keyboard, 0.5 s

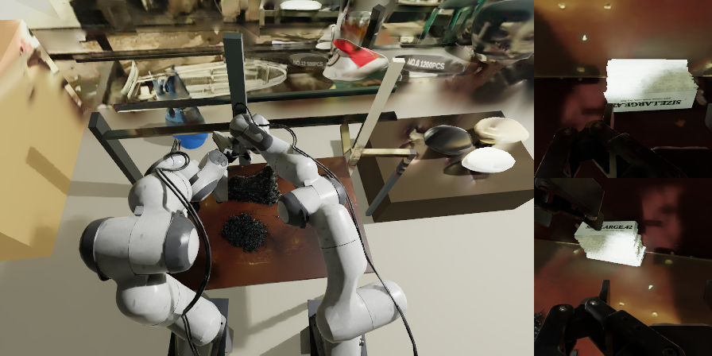R -251 1128 674, -71 50 -50, -44 25 86, 88. L -306 1112 533, -45 89 -4, 8 0 -100, 87. Camera 1247, 1 86 51, 100 -1 0

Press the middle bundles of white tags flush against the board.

esc
